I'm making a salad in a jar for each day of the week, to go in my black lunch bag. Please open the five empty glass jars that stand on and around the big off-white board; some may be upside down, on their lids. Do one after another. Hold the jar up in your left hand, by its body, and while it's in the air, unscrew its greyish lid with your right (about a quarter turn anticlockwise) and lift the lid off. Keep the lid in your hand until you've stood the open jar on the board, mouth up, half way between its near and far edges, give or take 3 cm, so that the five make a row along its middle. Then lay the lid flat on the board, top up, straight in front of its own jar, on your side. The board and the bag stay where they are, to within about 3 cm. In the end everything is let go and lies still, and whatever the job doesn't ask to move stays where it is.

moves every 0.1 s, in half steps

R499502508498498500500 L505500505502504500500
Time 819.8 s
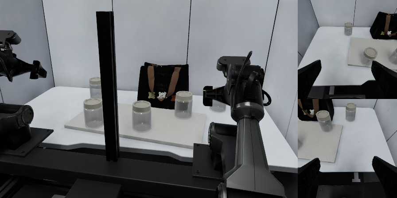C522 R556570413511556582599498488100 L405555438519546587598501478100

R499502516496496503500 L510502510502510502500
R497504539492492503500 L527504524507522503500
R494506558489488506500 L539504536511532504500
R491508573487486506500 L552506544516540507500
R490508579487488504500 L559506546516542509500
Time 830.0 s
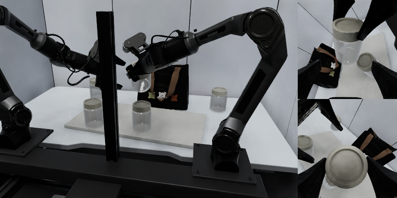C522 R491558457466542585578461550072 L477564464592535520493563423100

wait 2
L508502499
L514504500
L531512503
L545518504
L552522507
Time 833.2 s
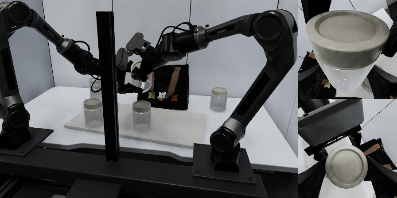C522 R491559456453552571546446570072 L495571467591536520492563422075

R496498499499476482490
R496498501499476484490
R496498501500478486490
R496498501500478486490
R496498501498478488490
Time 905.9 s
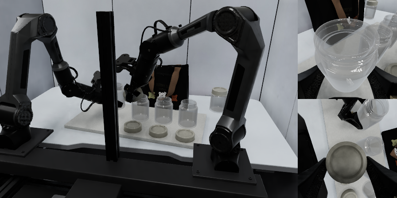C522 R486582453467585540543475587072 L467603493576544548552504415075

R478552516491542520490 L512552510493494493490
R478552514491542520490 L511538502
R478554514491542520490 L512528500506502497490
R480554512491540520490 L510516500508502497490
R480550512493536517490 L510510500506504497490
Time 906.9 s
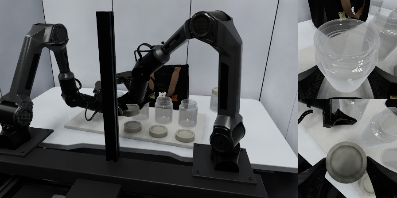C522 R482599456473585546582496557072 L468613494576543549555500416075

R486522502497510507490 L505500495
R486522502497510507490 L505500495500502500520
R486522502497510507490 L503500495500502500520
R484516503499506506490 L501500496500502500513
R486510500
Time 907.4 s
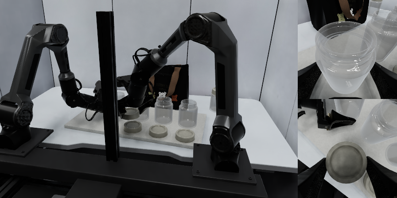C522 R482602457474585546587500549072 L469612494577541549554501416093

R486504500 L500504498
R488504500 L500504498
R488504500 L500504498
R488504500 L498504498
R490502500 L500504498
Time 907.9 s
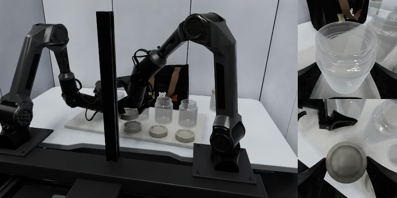C522 R481603457473585546587501549072 L469612494577541549554501416093

R494500501 L498504498
hold
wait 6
L493494495
L486486490
L470470481
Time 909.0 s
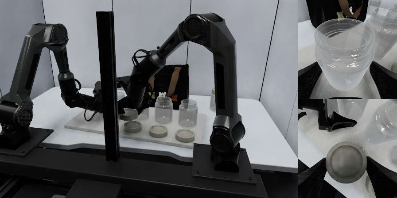C522 R480603457473584546587501550072 L467612493576543548553501415093

L461454472
L452442468
L451442466
R485496507 L446438481500502498507
R472494511 L442436496500504498507
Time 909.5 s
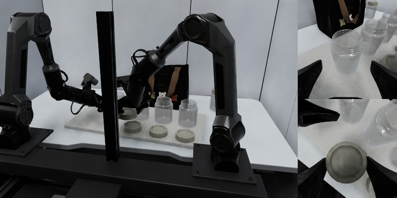C522 R478602458472584547587501550072 L457601488577542548553501415098

R468494514 L446444505
R458496516502500498490 L445446510500506498500
R447500522 L444444518500506498500
R445500522 L447442522502506498500
R449514523 L449444521502506500500
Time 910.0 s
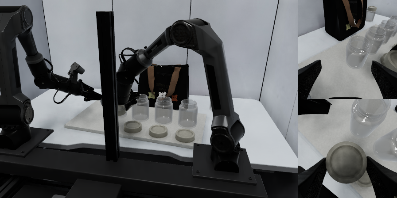C522 R467601463471583548586501551072 L445592491578542546550501413100

R453528522 L449442521500506500500
R462546525 L460448517500506498500
R470556526495502495490 L473456511500506498500
R485558517495502497490 L487470504
R494552511 L498478502
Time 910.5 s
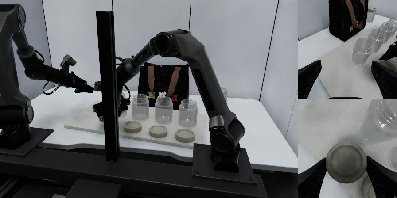C522 R459612467473584546586500551072 L437586494579544543547500412100

R499542504 L502482502
R501534504 L502484502
R503526504 L502484502
R504524501 L504484501
R508518501 L504486501
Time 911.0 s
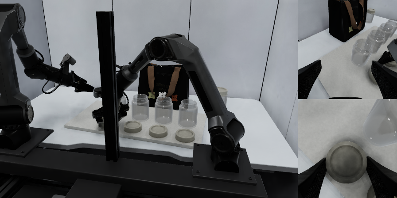C522 R458617468472584547586501551072 L438585494580543542547500412100

R510512498 L502490502
R510506498498502498518 L500496502
R510506498498502498518
R510506498498502498513
R510506498
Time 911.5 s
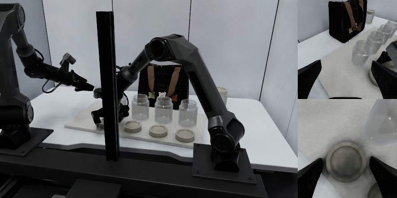C522 R458618468472584547586501551089 L438584494580542543547501412100

R510506498
R508504499
R504502499
R503482495
R505462491
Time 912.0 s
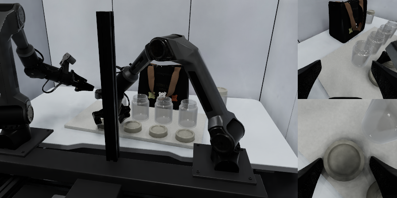C522 R459618468472585546587502550089 L438584494580542543547501412100

R512436486
R519418482501502496500
R524412477501504494500
R519438482
R527448479499504494500
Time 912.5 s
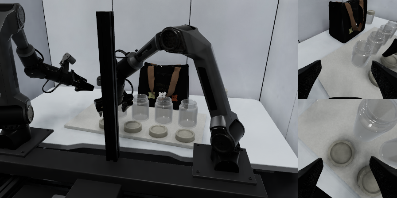C522 R463604465475585547588501547089 L438584495580542543547501412100

R535448478499506494500
R548442475499510492500
R555438476499512492500
R564442481499514492507
R571444485497516492507
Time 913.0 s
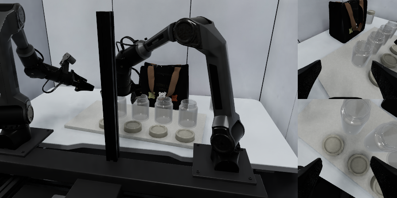C522 R472593462482586547592498540094 L438584495580542543547501412100

R569452490497514492500
R575458499499514492500
R580460506499514492500
R577464509499514494500
R578468517499512494500
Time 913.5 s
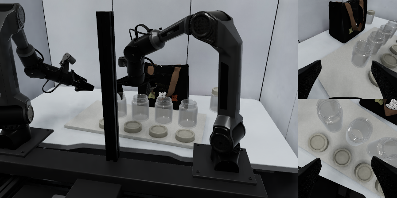C522 R487585462489587548595495530095 L438584495580542543547501412100

R581474520499512496500
R577478523499510496500
R578480525499510496500
R580482527499510496500
R576484525499510496500
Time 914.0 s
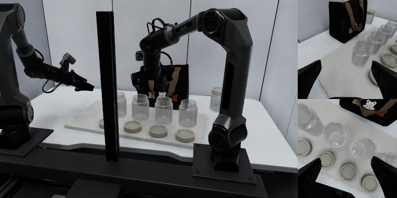C522 R502581468494587548598495521095 L438584495580542543547501412100

R576488525499510496500
R578490527498510498500
R574490526498510498500
R574492528500510500500
R576492529500510500500
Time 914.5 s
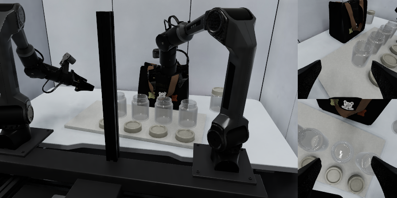C522 R518580474500588547599494512095 L438584495580542543547501412100

R572492528502508502500
R570494530502508502500
R571494532504508501500
R568494531502508502500
R569496535505510503500
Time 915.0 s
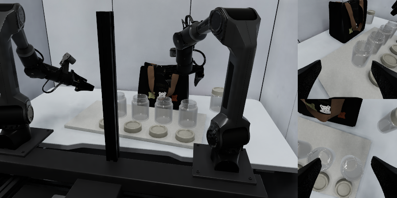C522 R534580480503588547600495504095 L438584495580542543547501412100

R571498536505510503500
R566498539505510503500
R567500543504510501500
R569500545504510501500
R565500543506508501500
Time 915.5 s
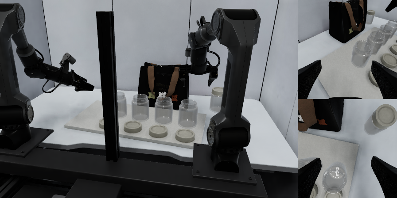C522 R549582486506588547600497494095 L438584495580542543547501412100

R567502545506508501500
R568504549506510501500
R565504547506510501500
R566506549506510501500
R568508551508508501500
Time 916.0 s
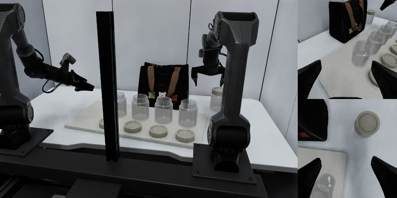C522 R563584494509587548599498485095 L438584495580542543547501412100

R564506550508508501500
R555506547508508501500
R546504543508506501500
R539502538508504501500
R532500533506504501500
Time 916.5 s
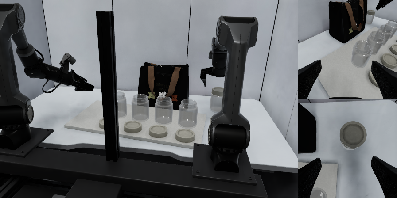C522 R574588501511586549598500479095 L438584495580542543547501412100

R525498528506502501500
R521496525
R516496522506500499500
R514496520
R514496520506502499500
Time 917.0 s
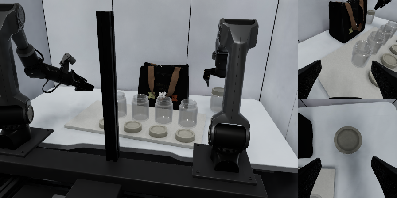C522 R578589504511586550597501477095 L438584495580542543547501412100

R516496522
R514494520
R509492517
R504492513
R502492512
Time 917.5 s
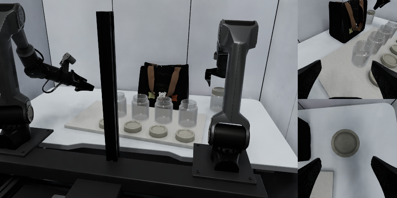C522 R580589505511586551597501476095 L438584495580542543547501412100

R502492510
R502492510
R501492508
R501496506
hold
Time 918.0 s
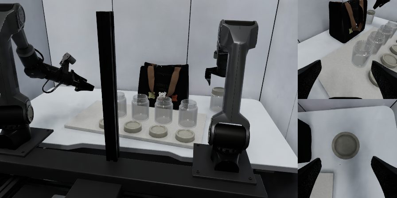C522 R580588506512585552597501477095 L438584495580542543547501412100

hold
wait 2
R501504508
R502508514
R505524528
R506536535
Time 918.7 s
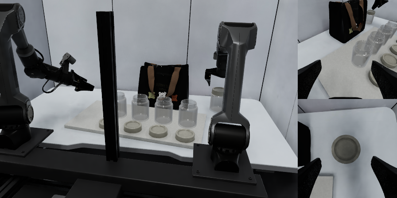C522 R581591510512585552597501477095 L438584495580542543547501412100

R507542537
R508544533
R506538525
R506532521
R503524516
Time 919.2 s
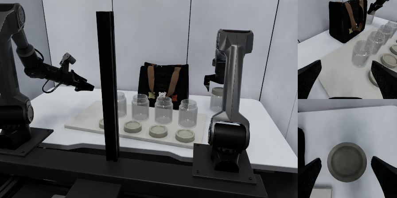C522 R582600516511585552597501477095 L438584495580542543547501412100

R502518514
R501508508
R501502504
R500498502500502500464
R500498502500502500464
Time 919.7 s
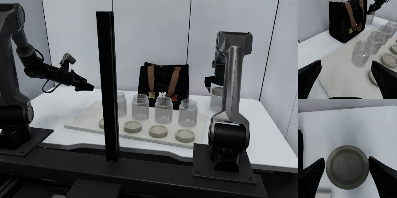C522 R582601517511585552597501477077 L438584495580542543547501412100

R500500500500502500478
R500500498500502500487
R502500498500502500487
R502502498500500500487
R502484498
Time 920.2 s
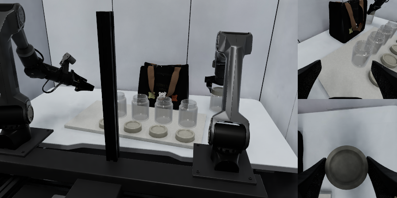C522 R582601517511585552597502476073 L438584495580542543547501412100

R500468498
R490444490500500498490
R481418483501498496490
R484420489505498495490
R471418485508496490490
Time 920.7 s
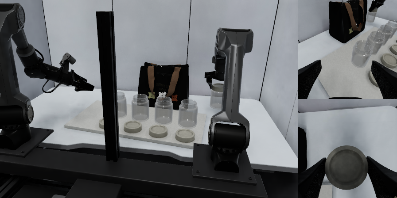C522 R581594514513586550597500476073 L438584495580542543547501412100

R461424474508496488490
R453430462506494487490
R450432456508494486490
R449436454510492486490
R449438454510492486490
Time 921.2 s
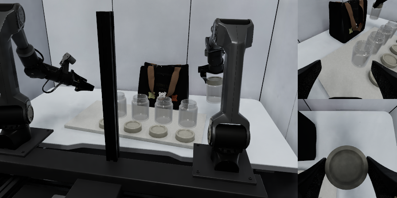C522 R572584506518584552598492480073 L438584495580542543547501412100

R448440456512490486490
R446438459514490485490
R446440459516488485490
R444440459516488487490
R444442459518486487490
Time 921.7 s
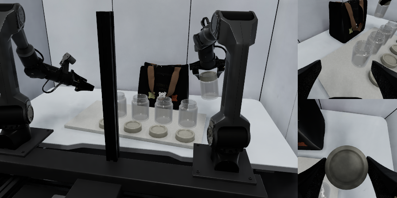C522 R561576496522579558598483486073 L438584495580542543547501412100

R442442461518486487490
R441442464518484489490
R439442464518484489490
R439444464518484489490
R440448462518484489490
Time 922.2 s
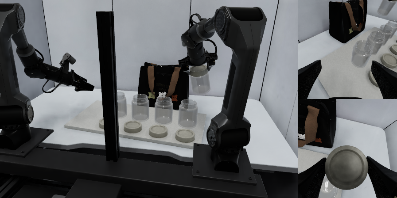C522 R548567489521571568597477495073 L438584495580542543547501412100

R440450462518484489490
R440452462519484491490
R439456464517482491490 L507496495504504499500
R437460464517480493490 L514492489508506501500
R436468462517478493490 L534482476515514503500
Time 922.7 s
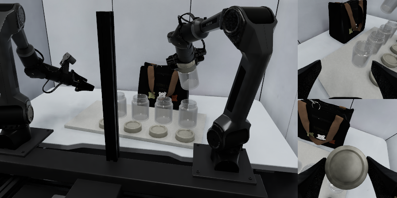C522 R535561482514562577596472506073 L438583494580542543546503411100

R435472463517478493490 L552474460521520506500
R435478463515476495490 L563468452528524507500
R435480463515476495490 L564468450530524509500
R434482461515476495490 L562468450530524511500
R432484461516474497490 L562470450530524511500
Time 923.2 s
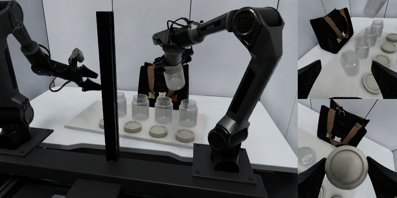C522 R520560474501556583593468520073 L451577485585538536529522407100

R434484461514474498490 L560470449530524509500
R436486461514472498490 L560470449530524509500
R434484461516472499490 L560470449530524509500
R432484459516470499490 L560470449532524509500
R432482461516472501490 L556472449530522507500
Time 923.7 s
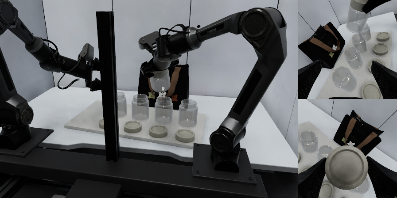C522 R506560466485550585587465535073 L464570475589536528510543410100

R439482464514474500490 L551474454527520505500
R454482472512480500490 L538480465521514504500
R465484476510484500490 L532484472519512505500
R472486481510488500490 L526484477517510503500
R477486484510490500490 L523484480515508503500
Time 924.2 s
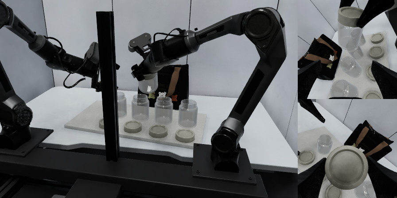C522 R496560461473546585581463545073 L472567468591536522499555416100

R479484485508490501490 L520482484513508502500
R484486489508492501490 L518482489513506502500
R488488490506494499490 L515484491510504500500
R488488492506494499490 L513486492510504500500
R488488492508494499490 L513484492510504500500
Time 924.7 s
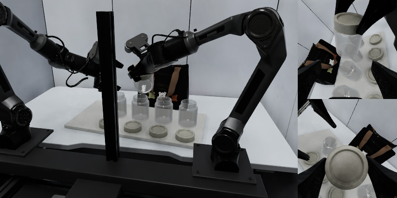C522 R492560458469544584579463549073 L475566466591536520494559420100

R488490492508494499490 L514484489510504500500
R491490494506494499490 L511484492508504501500
R495490497506496499490 L508488497506502499500
R498490498 L504490499
R500490498 L502490500
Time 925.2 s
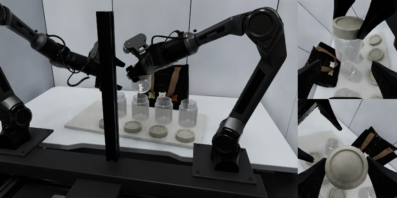C522 R491559457466543584578462550073 L477565465591536519493562422100

R500490500 L502492500
R502490500 L502492500
R502492500 L502492500
R502492500 L502494500
R504494501
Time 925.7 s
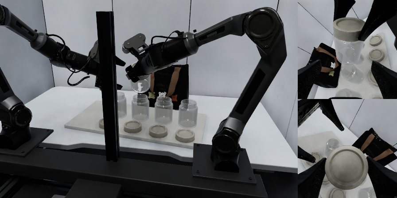C522 R490559457465542584577461551073 L477564464592535520493563422100

R504494501
R504494501
R504496501
R504496501
hold
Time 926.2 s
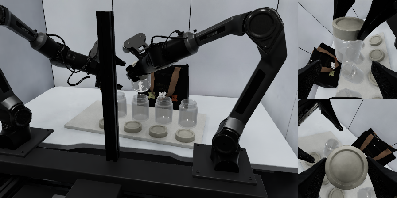C522 R491559457466541585577461550073 L477564464592535520493563422100

hold
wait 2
L506502499
L514504500
L531510501
L545518502
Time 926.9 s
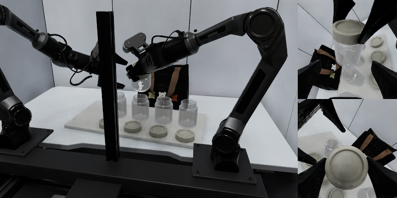C522 R491558457466541585577461550073 L480563464592534520493564423100

L554528507
L554530509
L549530512
L543528513
L537526512
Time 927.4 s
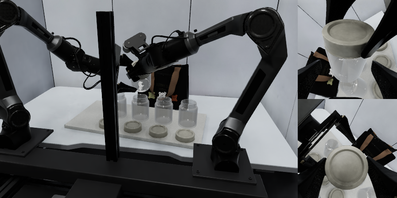C522 R491558457466541585577461550073 L490567466592534520493563423100

L534524510
L528522507
L523520506
L513518504
L507514503
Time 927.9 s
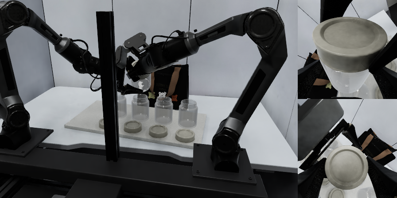C522 R491558457466541585577461550073 L495569467592534520494563423100

L502512502499500504463
L502512500499500504463
L502514500498500502477
L500512502498500502489
L500510502498500502489
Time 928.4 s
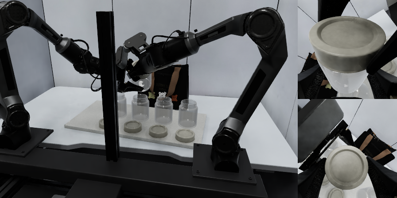C522 R491558457466541585577461550073 L495569467592535520493563423075

L500510500498500502489
R498502498499496496490 L498508500
R498500498499492492490 L498508500
R496500499499480484490 L498506502
R493500497499466474490 L498504502
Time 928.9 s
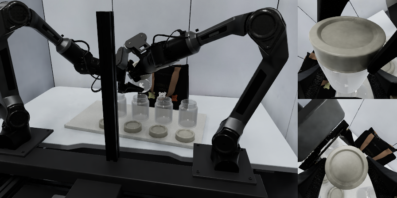C522 R491559457464544583574460553073 L496570466592535520493562422075

R491498495502458467490
R489498494504456465490
R491496494505458469490
R491496495503460471490
R491494495504466475490
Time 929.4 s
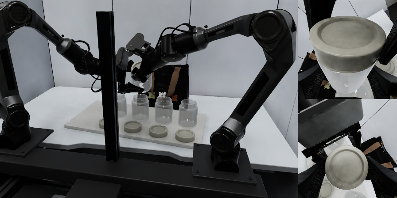C522 R492560457454552572549447569073 L496570466591535520492562422075

R493494497502470479490
R494494499501474482490
R494492499503474483490
R496492499501474484490
R494492499502474486490
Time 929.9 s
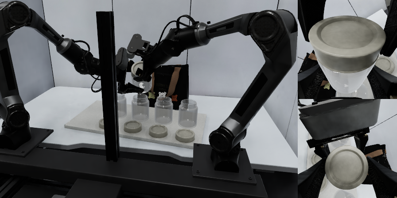C522 R492560456451560563527442577073 L496571466591536519492563423075

R494492501502474486490
R494492501501474484490
R494492501501470482490
R494492501500466478490
R496492501500464476490
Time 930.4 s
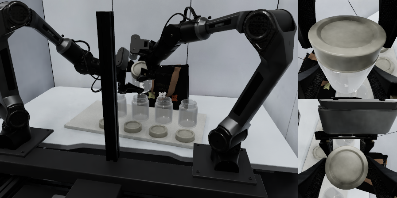C522 R492560456449569551499440580073 L496571466591536519492563422075

R496494501500462476490
R494494501498462476490
R496494501499460474490
R496494501499460474490
R496494501499462474490
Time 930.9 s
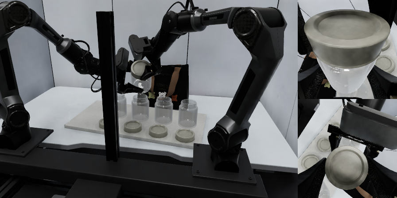C522 R492559455451579536464444574073 L495571468590537521492563423075

R498496500497462472490 L501498496
R502502500497464470490 L508492488499504494490
R502498489496474478490 L510488486501504494490
R503492485496484487490 L510486488501504494490
R502488486495492493490 L508488490499504494490
